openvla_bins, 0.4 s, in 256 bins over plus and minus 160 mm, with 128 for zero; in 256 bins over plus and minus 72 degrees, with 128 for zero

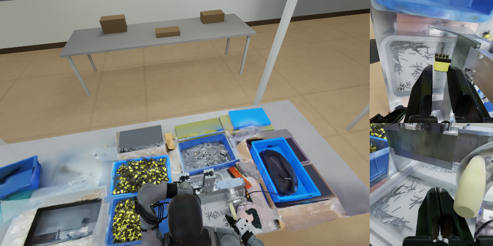R 211 467 890, -59 -42 69, 79 -47 39, 0. L 9 403 861, -2 50 87, -24 -84 48, 16. Camera 1100, -3 -67 -74

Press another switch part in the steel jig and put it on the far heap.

128 128 128 128 128 128 0 160 98 138 144 128 135 30
